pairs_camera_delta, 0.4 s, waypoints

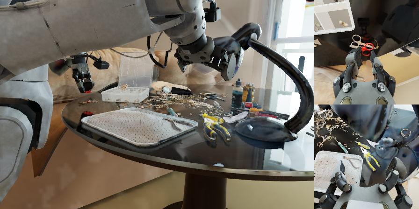R 129 -81 546, 45 44 78, 82 14 -55, 121. L -316 -64 945, 17 97 15, -29 20 -94, 23. Camera 198, 1 -98 -21

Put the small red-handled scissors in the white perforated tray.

L: position x=+107 y=+13 z=-111 rotation rx=-0.4 ry=+8.6 rz=+1.0 grip=-11
